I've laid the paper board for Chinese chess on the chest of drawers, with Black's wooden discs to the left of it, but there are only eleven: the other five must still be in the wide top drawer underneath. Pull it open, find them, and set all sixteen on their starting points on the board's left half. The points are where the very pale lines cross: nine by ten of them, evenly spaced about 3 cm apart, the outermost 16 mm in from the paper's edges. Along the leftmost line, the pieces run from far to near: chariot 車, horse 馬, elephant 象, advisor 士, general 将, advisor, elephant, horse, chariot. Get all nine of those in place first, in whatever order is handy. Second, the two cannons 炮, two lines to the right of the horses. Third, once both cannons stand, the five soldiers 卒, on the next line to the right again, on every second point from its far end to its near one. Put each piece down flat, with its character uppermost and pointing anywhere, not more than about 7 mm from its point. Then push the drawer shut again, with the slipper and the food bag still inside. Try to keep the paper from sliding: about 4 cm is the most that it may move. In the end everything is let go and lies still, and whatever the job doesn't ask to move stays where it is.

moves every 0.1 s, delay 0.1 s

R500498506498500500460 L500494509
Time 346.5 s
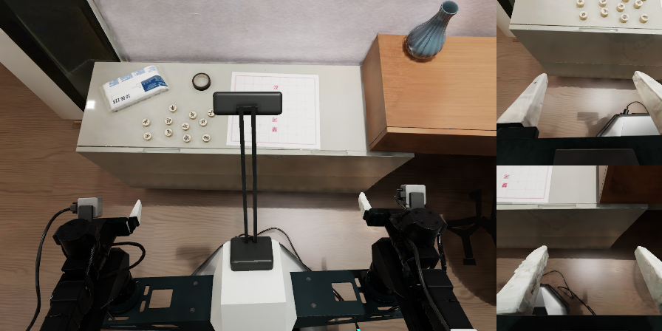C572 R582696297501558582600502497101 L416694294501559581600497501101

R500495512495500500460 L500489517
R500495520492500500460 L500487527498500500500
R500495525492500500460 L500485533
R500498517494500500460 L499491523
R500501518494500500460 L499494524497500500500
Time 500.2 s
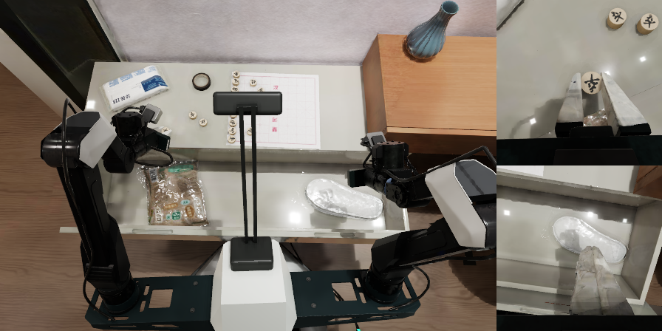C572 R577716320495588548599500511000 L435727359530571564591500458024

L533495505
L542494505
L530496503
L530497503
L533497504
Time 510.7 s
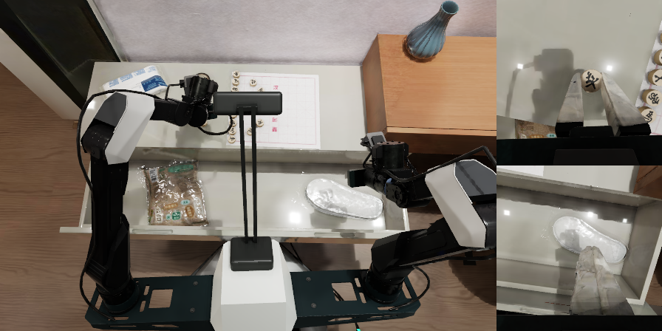C572 R577716320495588548599500511000 L461723372490585551598501517024

L540497483
L540499483
L539500483
L539501484
L539501484
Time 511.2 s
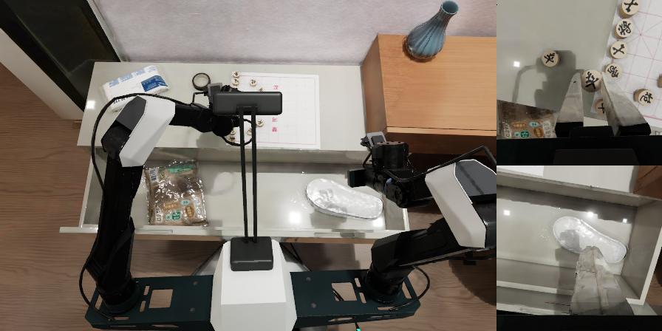C572 R577716320495588548599500511000 L478722364490585551598501517024

L539503483
L539504483
L538504484
L536504485
L531503487
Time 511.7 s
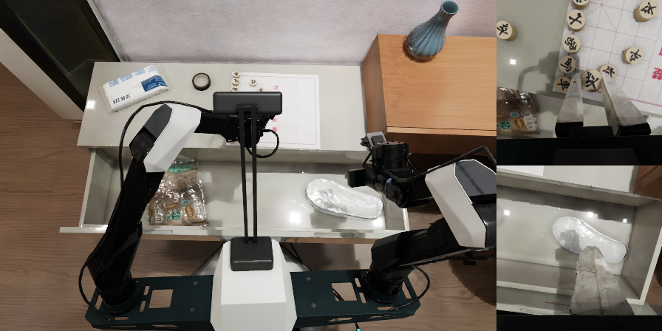C572 R577716320495588548599500511000 L494725357490585551599501517024

L526503489
L521502491
L517501492
L514500494
L509502496
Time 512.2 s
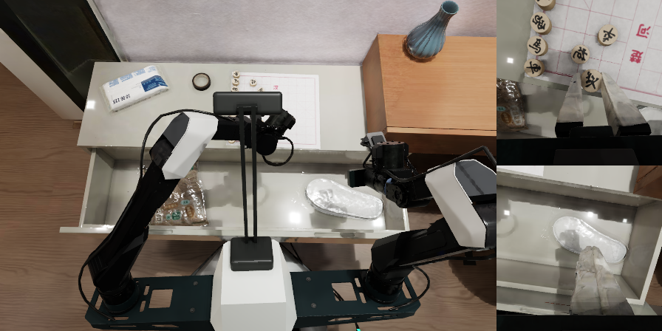C572 R577716320495588548599500511000 L504727353491586551599501517024

L504505498
L501506499
L500507500
L500508500
L500507500
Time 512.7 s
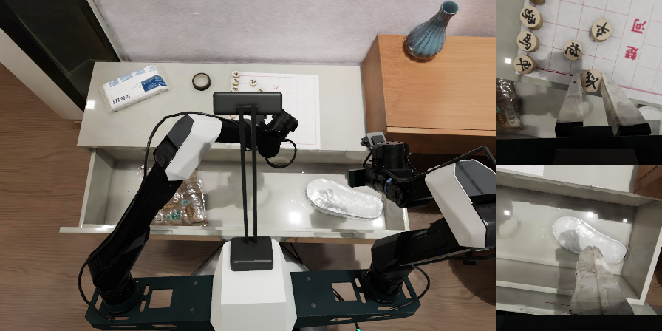C572 R577716320495588548599500511000 L505728352491585552599500516024

L499504500
hold
hold
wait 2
L501505499
L502510499
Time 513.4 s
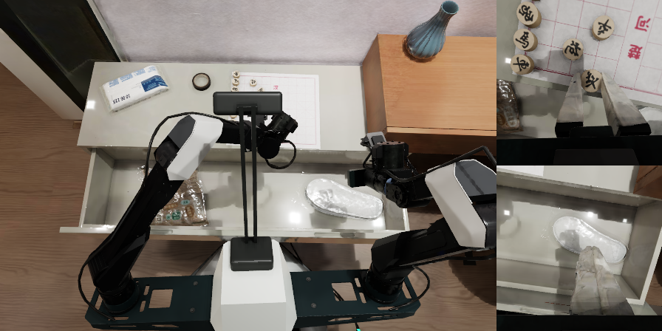C572 R577716320495588548599500511000 L505730352491585551599500516024

L501513498
L500513498
L500507499500501500514
L500502500500500500510
L500500500500500500506
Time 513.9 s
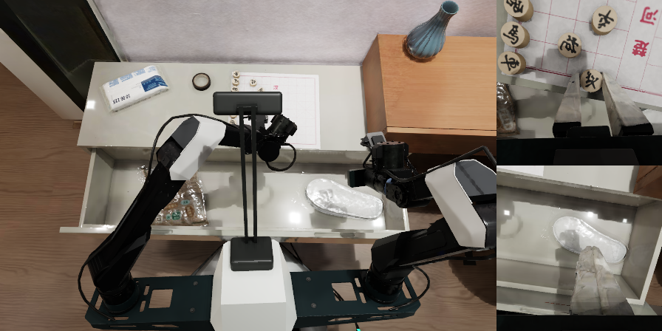C572 R577716320495588548599500511000 L506734352492585552599500516030

hold
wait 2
R492499504500500500540 L500487500
R483498508500500500540 L500475500
R470497512500499501531 L492469500501500499507
R462498514500498501512 L486469499501500498507
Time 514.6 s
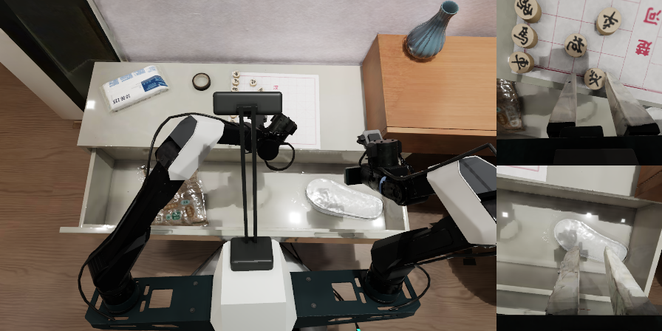C572 R574715322497587548600498509034 L504731352490586551599502516035

R466499512500497502500 L484478498500500499505
R466500511499497502500 L480484497
R466499512 L474486495
R460499514 L469485494
R473500509 L478488499
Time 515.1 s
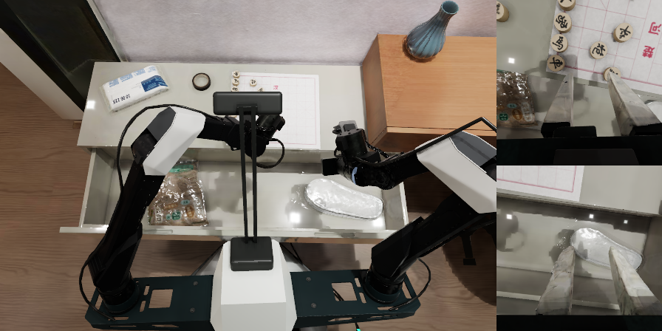C572 R559715328496587548600499509040 L495721350492586551599500515040

R474500509 L477489498
R470500512 L471491495
R461499516 L463489494
R473501509 L474489499
R474501509 L475491498
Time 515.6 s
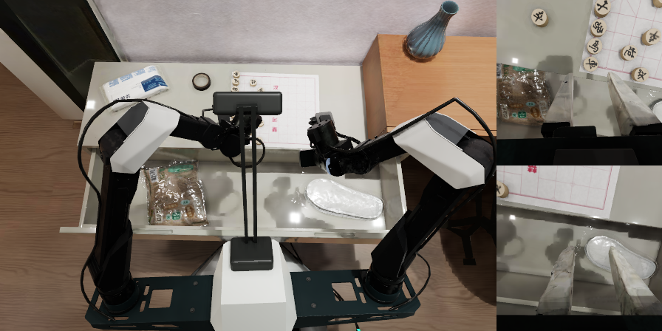C572 R545714334495588548599500510040 L482716349492586551599500516040

R470501511 L471493496
R462500516 L462491495
R474502509 L474490498
R474501509501498500500 L474492497502500500500
R470501512502497500500 L470494495502502501500
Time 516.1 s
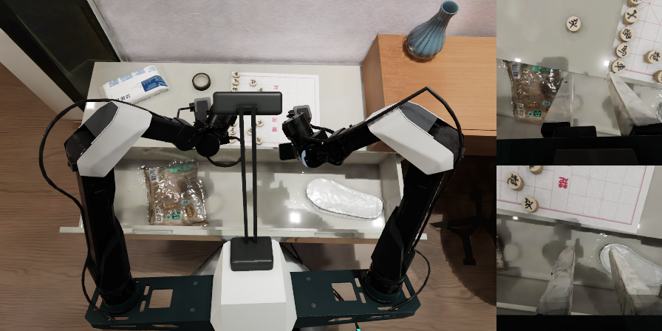C572 R532715339495588548599500511040 L469712348492585552599500515040

R462500515503496501500 L461492494502502501500
R474502509502497500500 L474492498
R474501509503495500500 L473493498502501500500
R470501512505493501500 L470495496502503500500
R462501515506493502500 L461493494503503501500
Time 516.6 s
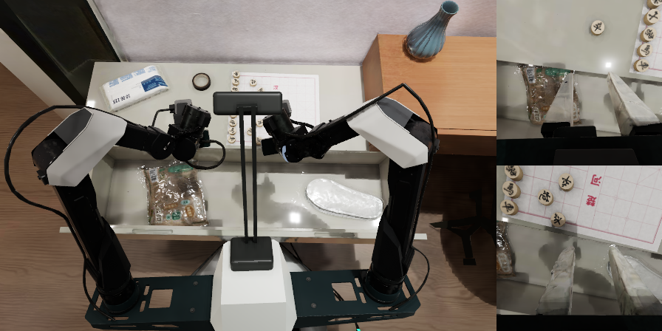C572 R517714346490584553598500518040 L454710345494584554600501510040

R475503508504495501500 L473493497503501500500
R474502509504495501500 L473495497503501500500
R469502512506493502500 L469496496503503500500
R462501516507492503500 L460494494503503501500
R475504507504494502500 L472494497
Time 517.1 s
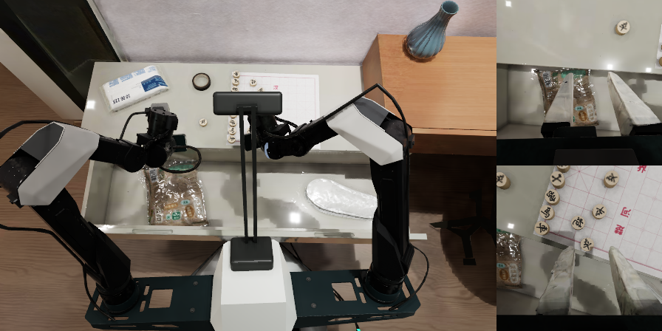C572 R505715351484579559596499528040 L441708344498582558600500504040

R474503508504494502500 L473495497503500501500
R468502512506491503500 L472497497503502500500
R462501515508491504500 L464496495503502501500
R475505508504494502500 L474496497
R475505508504494502500 L476498497502499501500
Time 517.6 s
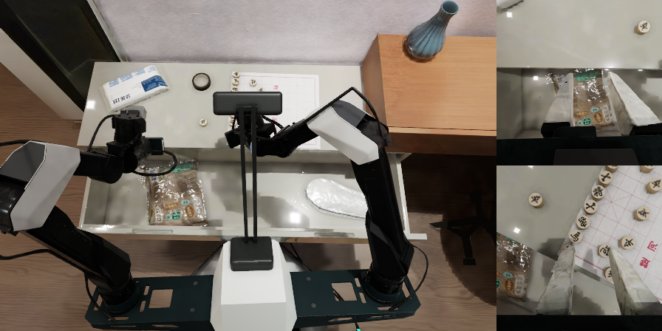C572 R491716357473573563592499540040 L428705342500579561600500500040

R469503512506492503500 L477498497502502500500
R463504515506492505500 L470499496
R476506508503495502500 L478498498
R476507509504495502500 L479500498501500501500
R470507512505494503500 L478500497
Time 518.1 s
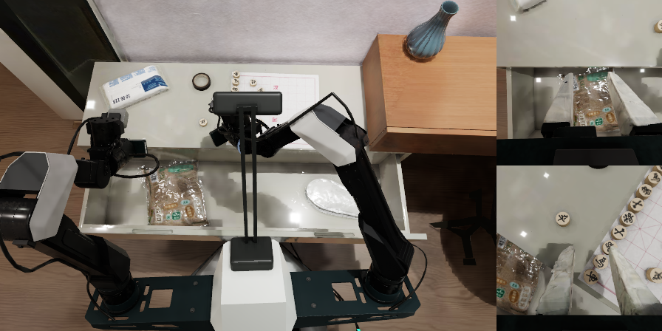C572 R477718362462567564586500551040 L418705341502578563600499497040

R465507516505494504500 L471501496502500502500
R478509509503495502500 L480500498
R483511508502497501500 L490501498
R483512508502497501500 L498500499
R482510510502497502500
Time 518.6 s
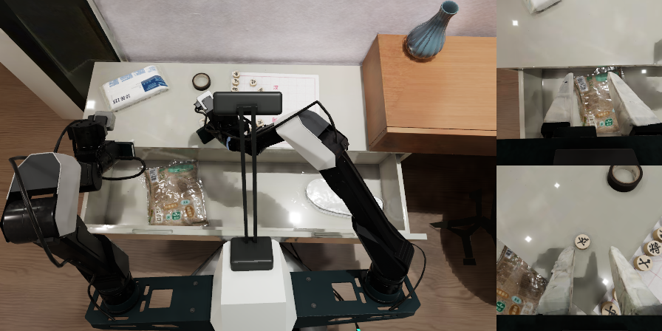C572 R465720367454560565582500558040 L411705341502576564600501496040

R486514506501497501500
R489511505
R493507504501499500500
R496506503
R499508502
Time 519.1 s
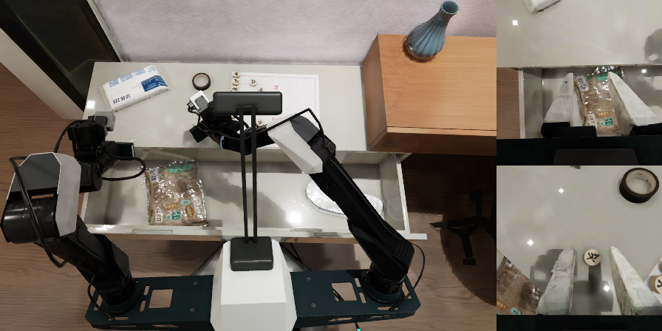C572 R459724369451558564580500561040 L411705340502577564600501496040

R501510502
R502510502
R502510502
R501508501
R501505501
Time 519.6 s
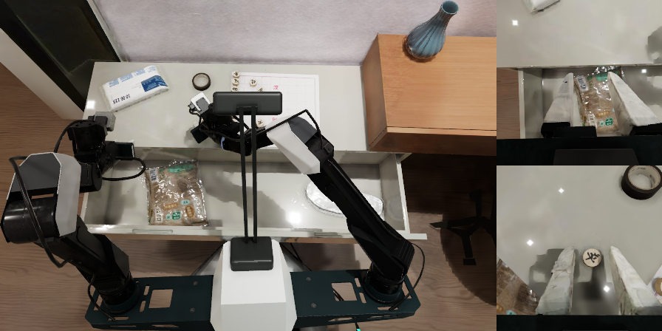C572 R460728370451558565580500561040 L411705340502577564600501496040

R500503500
hold
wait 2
R500504503
R500506505
R501510504
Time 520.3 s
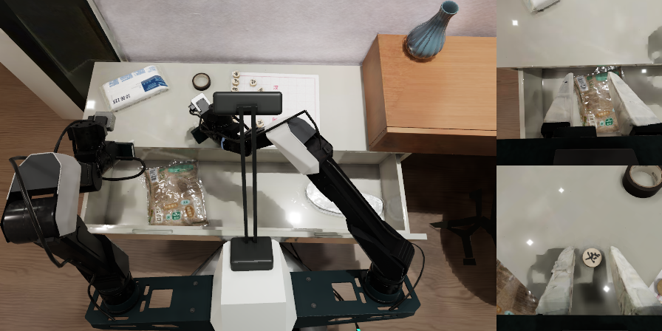C572 R460729371450558564579500561040 L411705340502577564600501496040

R500513501
R500514500
R500512500
R500506501501500500476
R500501501501500500476
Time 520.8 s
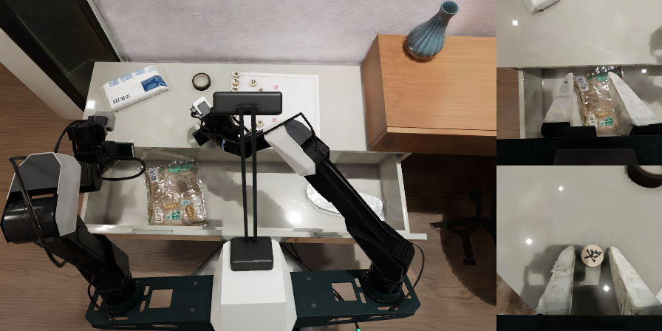C572 R460734371451559564579500561036 L411705340502577564600501496040

R500499501500500500485
R500499500500500500493
R500498501500500501493
R500499500500500500493
R500487501
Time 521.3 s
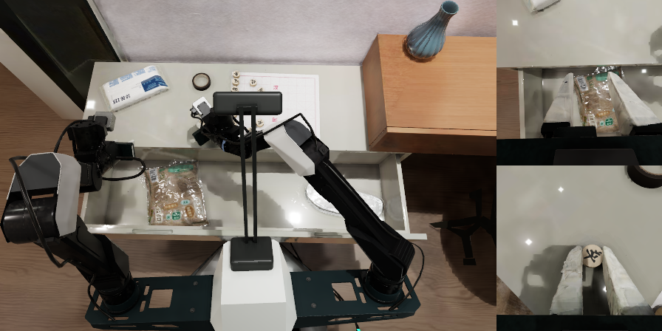C572 R460734371450558564579500561024 L411705340502577564600501496040

R500475500
R511477509
R520479520
R519490518
R524497519
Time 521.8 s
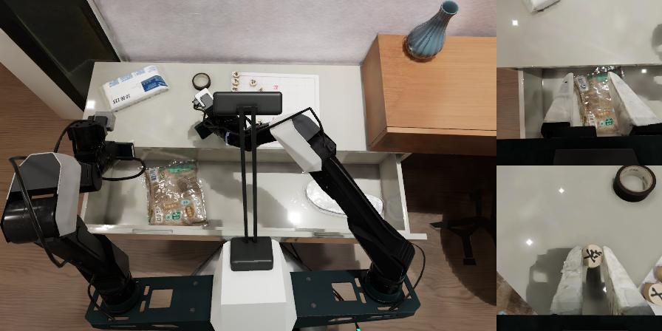C572 R464727375450558564579500561024 L411705340502577564600501496040

R525497520
R529497523
R522495519
R521495518
R523497518
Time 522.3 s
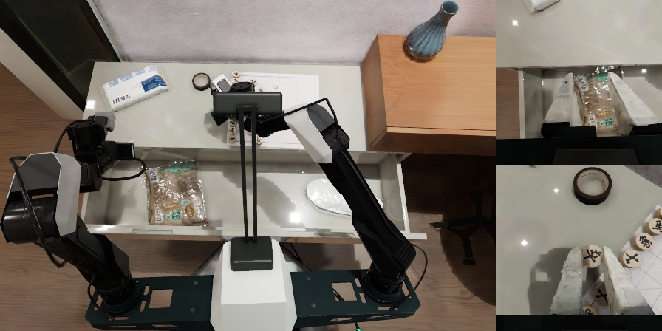C572 R474726384451558565579500561024 L411705340502577564600501496040

R530498524
R523495520
R521494520
R522495520
R530496527
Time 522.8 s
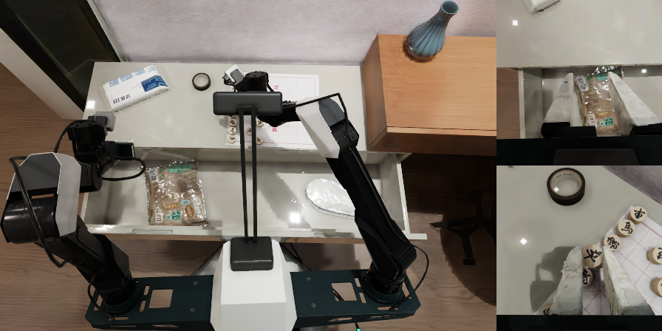C572 R484726392450559563578500562024 L411705340502577564600501496040

R522496520
R521496519
R522497520
R530498527
R522499520
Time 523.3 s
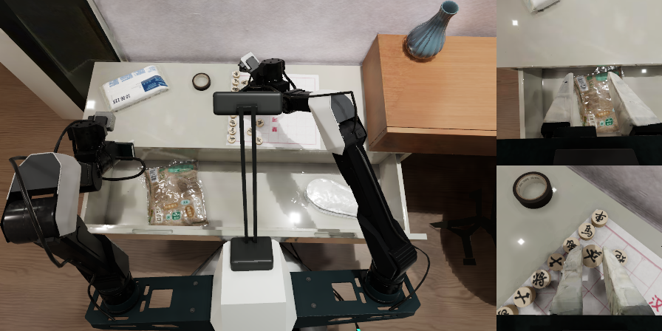C572 R496725402450559564579500562024 L411705340502577564600501496040

R518501516
R515505513
R518506515
R518504514
R513503511
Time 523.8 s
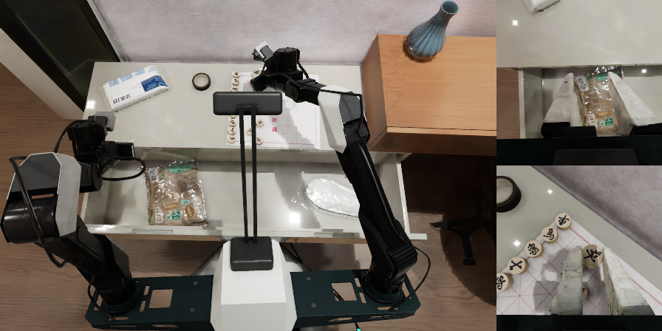C572 R505725410450558565579500561024 L411705340502577564600501496040

R509502508
R506505504
R503507502
R502509500
R502510500
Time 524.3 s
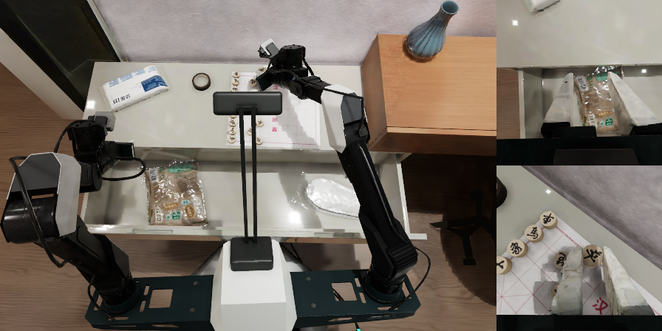C572 R509726413451558565579500561024 L411705340502577564600501496040

R503509501
R502509500
R501507500
R500503499
hold
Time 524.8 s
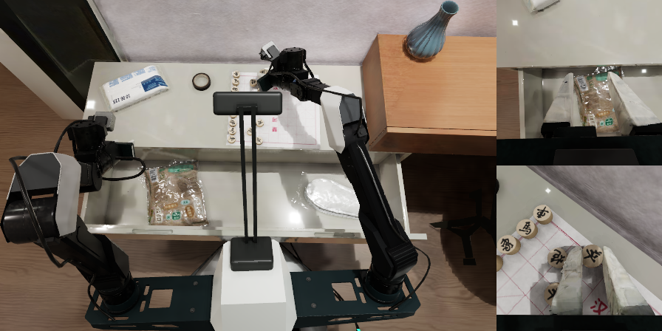C572 R510729414451558565579500561024 L411705340502577564600501496040

hold
hold
hold
R499501502
R499502505
R499504505
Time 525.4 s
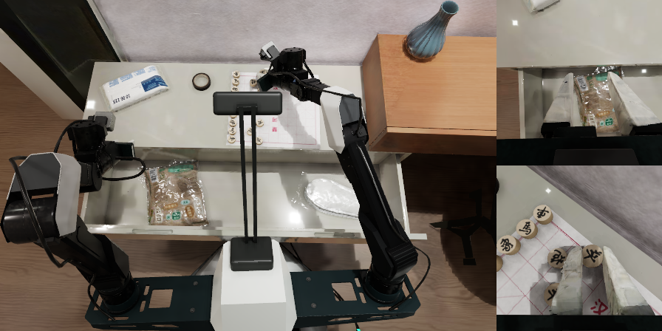C572 R509729414450558565579500561024 L411705340502577564600501496040

R500509501
R500511499
R500510500
R500508500500500500514
R500505500500500500511
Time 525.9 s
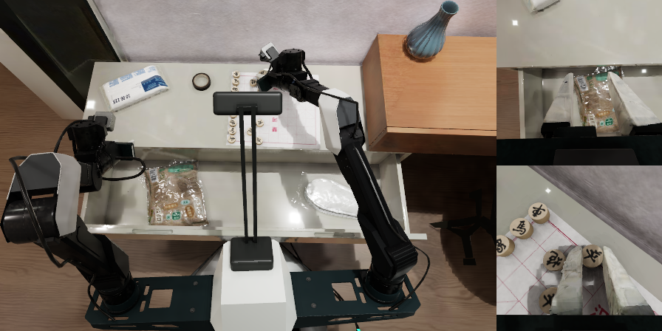C572 R509733415450558564579500561025 L411705340502577564600501496040

R501501500500500500507
hold
hold
hold
R500487500
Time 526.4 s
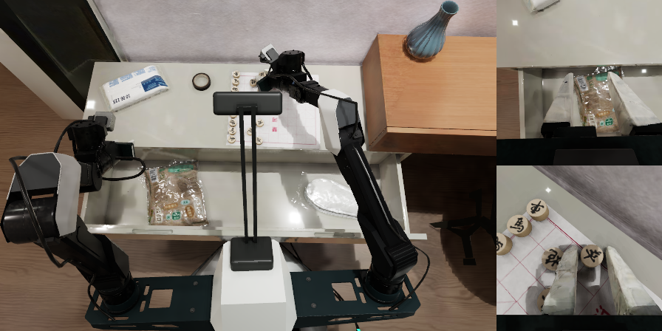C572 R509734414450558564579500561034 L411705340502577564600501496040

R500475500
R501474495499501500467
R502475491500502500467
R503483480498501499479
R504488473496501498500
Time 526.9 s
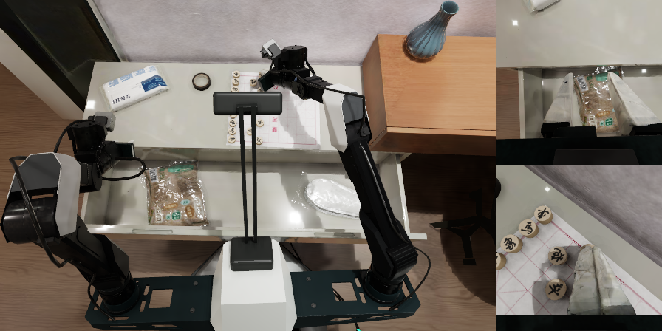C572 R511727412452560564580499561001 L411705340502577564600501496040

R507488467495502497500
R507487464496503497500
R504490474497502498500
R504493473496502498500
R507493469495503497500
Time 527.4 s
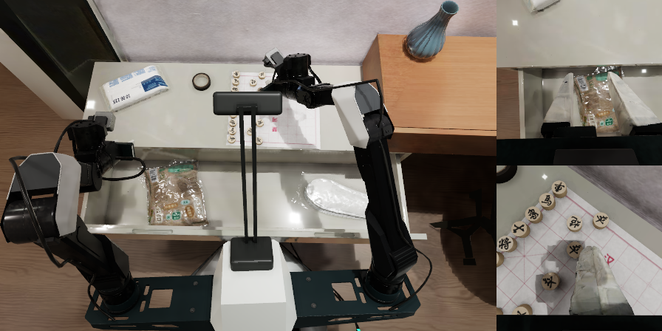C572 R514723399457566562582499558000 L411705340502577564600501496040

R507495462493503496500
R507491464494503497500
R508491463494503497500
R508494461493504496500
R504495475495502498500
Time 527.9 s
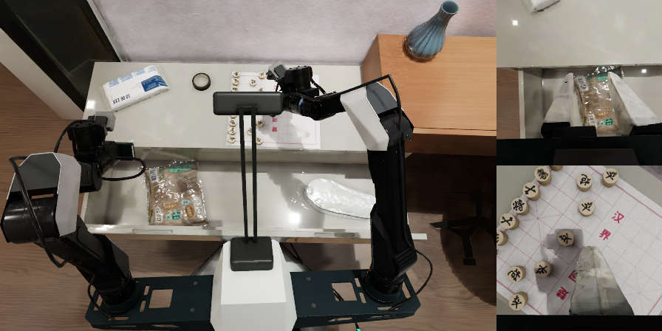C572 R519721382466575556585499552000 L411705340502577564600501496040

R504495475495502498500
R507497468493504496500
R508496460491503495500
R504495474495501498500
R505496475495502498500
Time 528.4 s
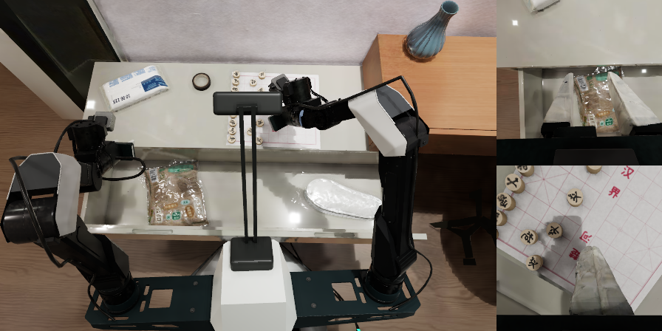C572 R522720367473583549588500548000 L411705340502577564600501496040

R508498468493504496500
R508497461491504495500
R504496475494502497500
R504497475494502498500
R508498468492504497500
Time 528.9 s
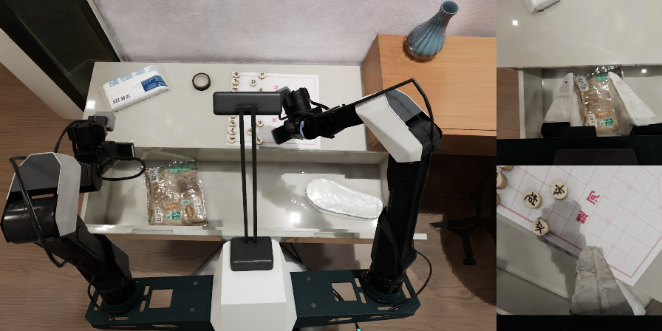C572 R526720354481589541590500543000 L411705340502577564600501496040

R509498460491504496500
R505497475495502497500
R505498475494502497500
R508499469492504497500
R509499461490503496500
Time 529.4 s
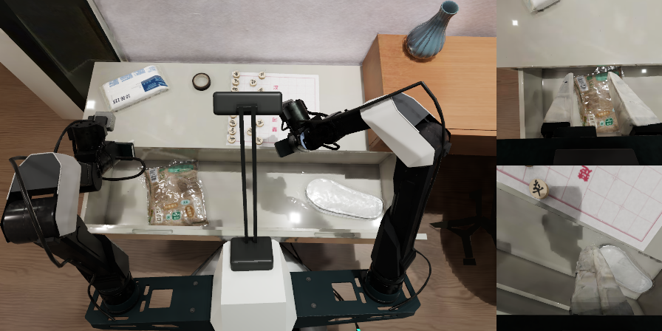C572 R530720340489595530593500536000 L411705340502577564600501496040

R506498475494502498500
R506499475494502498500
R508500469493504497500
R510500461491503496500
R506499475494501498500
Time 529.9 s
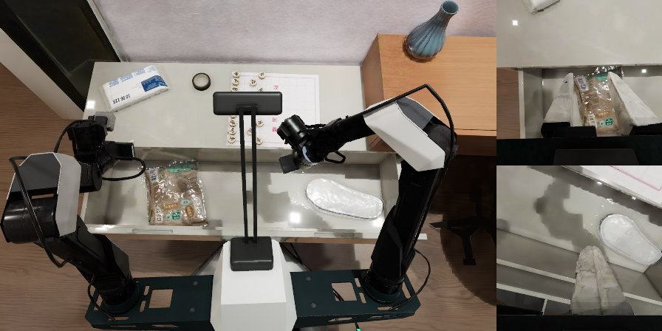C572 R534720325495598517596500529000 L411705340502577564600501496040

R506500476494501498500
R508501470493504498500
R510502461490503497500
R506500474494501499500
R506500475495501499500
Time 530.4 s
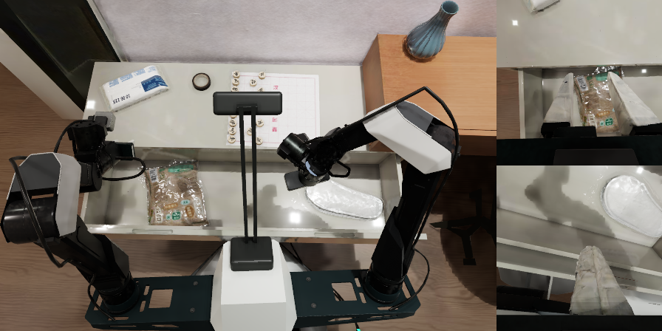C572 R538721310500600504597499525000 L411705340502577564600501496040

R508501469493504499500
R509503462491503498500
R507502475494501498500
R507503475495501499500
R508505469494503499500
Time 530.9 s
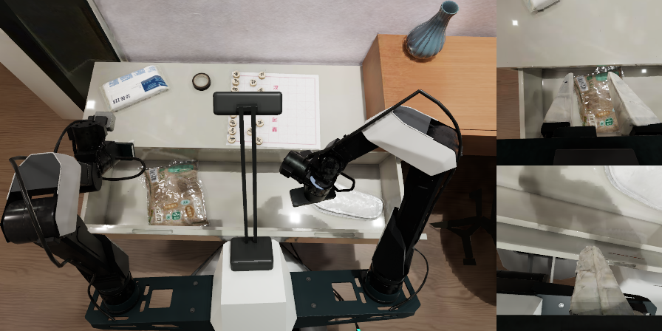C572 R541722298502600494598499519000 L411705340502577564600501496040

R510506461492502499500
R506503475495500499500
R506505476496500499500
R507509470495502499500
R511511462493502499500
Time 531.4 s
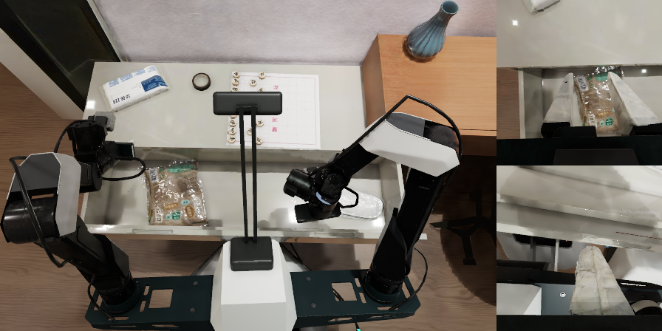C572 R544725284502599485599500514000 L411705340502577564600501496040

R508508475495500499500
R507514480496500499500
R505522478496502499500
R509521479496501498500
R507522489497500498500
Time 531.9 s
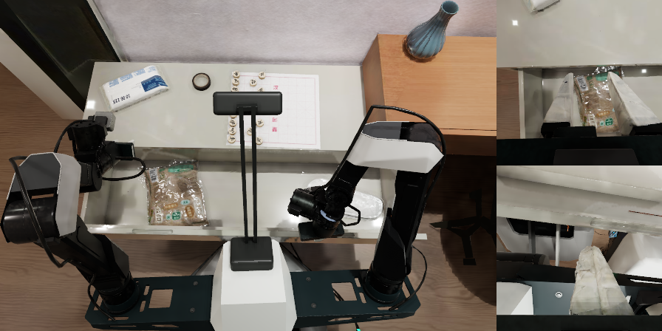C572 R546732272501597477599501511000 L411705340502577564600501496040

R503525497
R503521505501500498500
R505515510502500498500
R502507518504501499500
R502502524505501500500
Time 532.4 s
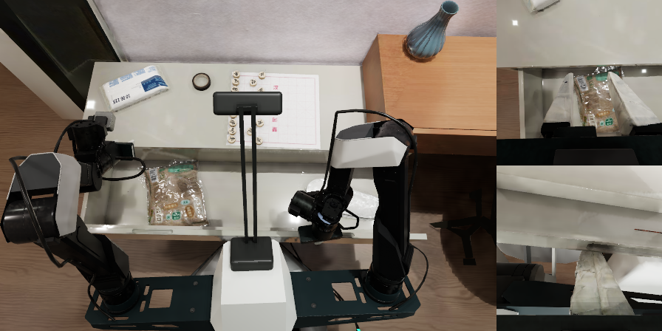C572 R548741272503597476599500512000 L411705340502577564600501496040

R501501536508501500500
R499500546510503501500
R498500539509504500500
R498500539509504501500
R499499539508501501500
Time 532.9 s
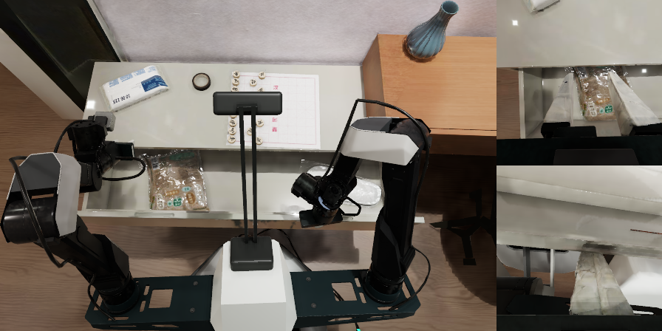C572 R549741286503599484599499513000 L411705340502577564600501496040

R501499540508502501500
R500499543509502501500
R500498547510503501500
R499498547511503501500
R499498547511503501500
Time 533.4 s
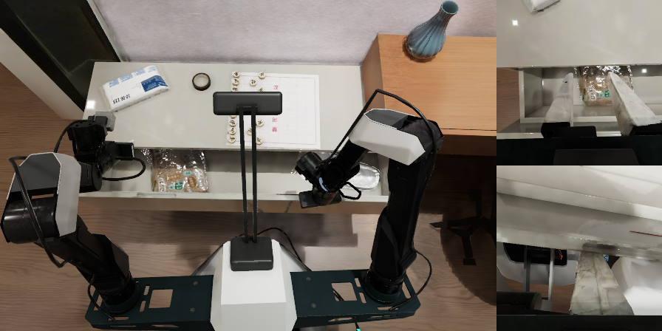C572 R549741302501600494599500514000 L411705340502577564600501496040

R499497547510502502500
R499497545509502502500
R500497546510503501500
R500497547510502501500
R500498540509502501500
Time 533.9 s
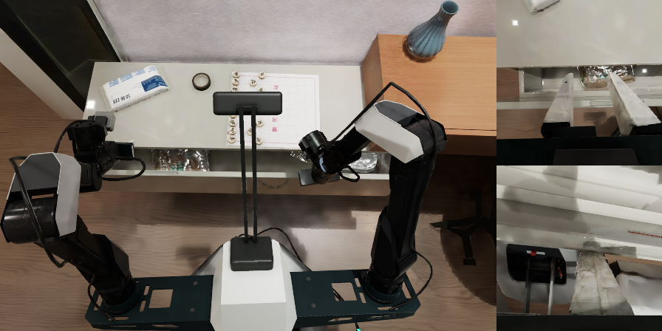C572 R550741320500600506599499513000 L411705340502577564600501496040

R500498538508502501500
R500498537508501501500
R500498532507501501500
R500499527506502501500
R500499519504502501500
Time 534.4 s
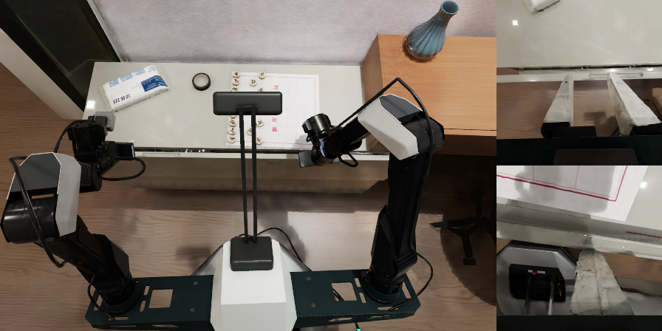C572 R550740337498598518599500512000 L411705340502577564600501496040

R500499513
R499499507
R499499507
R499493499
R498486491
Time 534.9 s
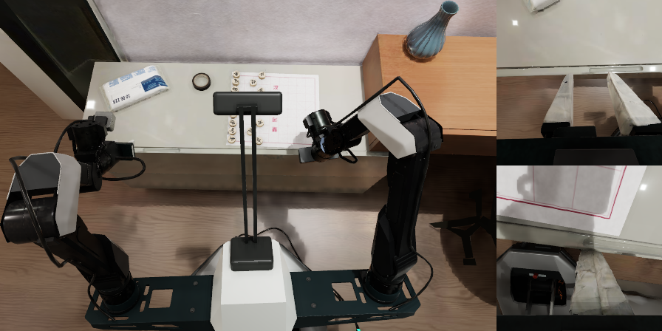C572 R550740338498598518599500511000 L411705340502577564600501496040

R499479489507500500540
R498473492511499502540
R498471494513500502540
R499471494513500502531
R498474494513500502518
